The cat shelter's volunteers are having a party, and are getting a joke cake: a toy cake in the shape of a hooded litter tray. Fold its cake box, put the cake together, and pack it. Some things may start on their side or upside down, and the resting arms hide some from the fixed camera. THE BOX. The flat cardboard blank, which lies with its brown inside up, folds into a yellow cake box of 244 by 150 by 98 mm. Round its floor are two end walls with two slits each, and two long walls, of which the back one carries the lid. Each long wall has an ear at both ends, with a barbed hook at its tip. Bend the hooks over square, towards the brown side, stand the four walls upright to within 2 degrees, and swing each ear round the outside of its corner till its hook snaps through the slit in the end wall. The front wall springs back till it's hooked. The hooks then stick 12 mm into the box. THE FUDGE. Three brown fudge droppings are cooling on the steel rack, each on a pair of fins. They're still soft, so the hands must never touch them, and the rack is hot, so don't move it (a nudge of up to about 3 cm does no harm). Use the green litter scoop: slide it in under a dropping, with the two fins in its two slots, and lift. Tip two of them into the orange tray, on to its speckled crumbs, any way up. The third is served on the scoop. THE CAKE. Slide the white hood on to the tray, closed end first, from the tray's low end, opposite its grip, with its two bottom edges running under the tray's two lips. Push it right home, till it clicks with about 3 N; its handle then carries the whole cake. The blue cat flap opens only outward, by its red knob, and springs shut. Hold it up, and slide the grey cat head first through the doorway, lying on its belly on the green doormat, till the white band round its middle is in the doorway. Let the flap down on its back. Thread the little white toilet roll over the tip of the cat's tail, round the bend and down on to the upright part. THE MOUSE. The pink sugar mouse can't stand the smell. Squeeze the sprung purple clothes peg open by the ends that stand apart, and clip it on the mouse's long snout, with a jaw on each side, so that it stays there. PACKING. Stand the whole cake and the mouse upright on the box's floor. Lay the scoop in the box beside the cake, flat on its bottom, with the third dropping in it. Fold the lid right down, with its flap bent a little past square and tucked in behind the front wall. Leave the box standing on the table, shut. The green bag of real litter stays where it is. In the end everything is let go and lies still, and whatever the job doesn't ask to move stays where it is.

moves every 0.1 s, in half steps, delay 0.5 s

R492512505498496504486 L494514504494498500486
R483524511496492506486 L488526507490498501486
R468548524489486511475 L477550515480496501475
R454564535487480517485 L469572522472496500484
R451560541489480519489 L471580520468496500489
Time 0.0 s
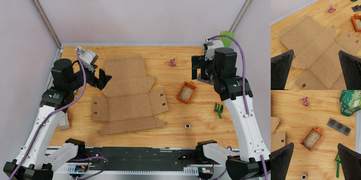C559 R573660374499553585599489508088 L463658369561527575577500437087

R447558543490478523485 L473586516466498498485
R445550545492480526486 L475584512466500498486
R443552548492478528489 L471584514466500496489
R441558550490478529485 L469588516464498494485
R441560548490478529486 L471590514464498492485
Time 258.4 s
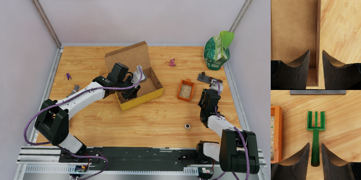C559 R598727370534551579592500461025 L498706365566571526542495409023

R500498500500500500488
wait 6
R500496500
R502494500
R504486500504498498490
R506480500506496498490
R508478505508496499490
R505480508506494498490
R509490513
R513492521
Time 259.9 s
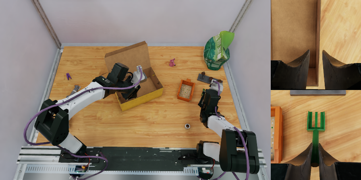C559 R598727370534551579592500461012 L498706365566571526542495409023

R514492529
R514486535506498502490
R511472541512498503490
R511472541512498503490
R511472541512498501490
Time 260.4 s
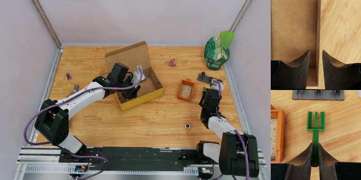C559 R598725371533549581593499463012 L498706365566571526542495409023

R511472541512498501490
R512472537512498501490
R512472535510498501490
R510472531510498501490
R508472529510498501490
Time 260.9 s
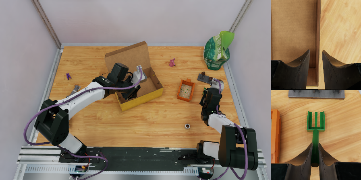C559 R600727373534551579593498462012 L498706365566571526542495409023

R506474524510500501490
R507474522510500501490
R507474522510500503490
R504474524512498503490
R504474524510498503490
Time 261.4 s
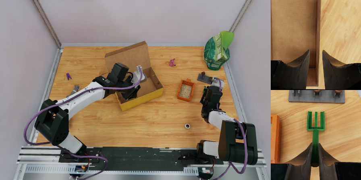C559 R601727375533551579593498463012 L498706365566571526542495409023

R507474522510500503490
R507474522510500501490
R507476522510500503490
R507476522510500503490
R505476522510498503490
R507476522510500503490
R507476522510500503490
R507476522510500503490
R507476522510500503490
R507474522510500503490
R507474522510500503490
R507474522510500503490
R507474522510500503490
R507476522510500503490
R505478518510500503490
R501488512506498502490
R499492508
R502494506
R502494506
R502492506
R502492506
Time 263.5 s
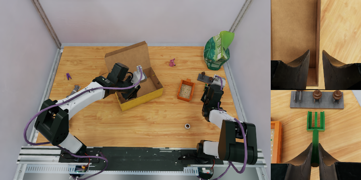C559 R601724377533549581593499463012 L498706365566571526542495409023

R502494506
R502492506
R502492506
R501494508
R503494510
R505494514
R507494516
R509494521
R509492523506502498490
R511492523
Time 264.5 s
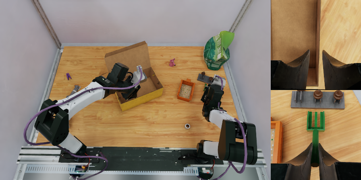C559 R601725377532549581593499463012 L498706365566571526542495409023

R511490523506500498490
R509488521506500498490
R507488518
R505490514
R503490512
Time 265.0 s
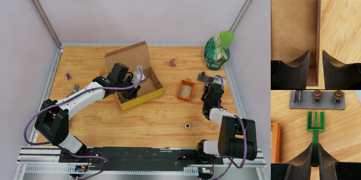C559 R602726379533550580593499463012 L498706365566571526542495409023

R503490510
R503490510
R503490510
R503490508
R503490508
